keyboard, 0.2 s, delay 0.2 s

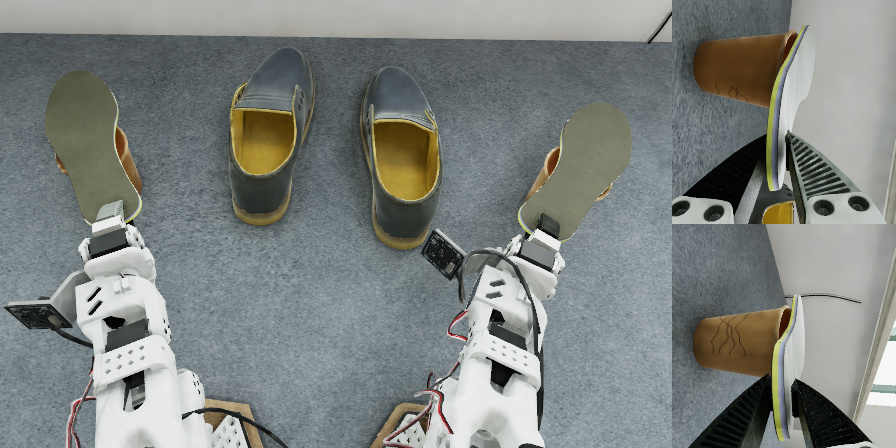R 221 429 211, 44 27 85, 13 -96 24, 7. L -201 429 216, -36 28 89, -11 -96 26, 6. Camera 549, 4 91 42, 100 -4 0

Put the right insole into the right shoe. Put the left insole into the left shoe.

R> a18 r24 s6 k1 q2 x7 L> d25 r25 s9 k3 e5 l1 x6
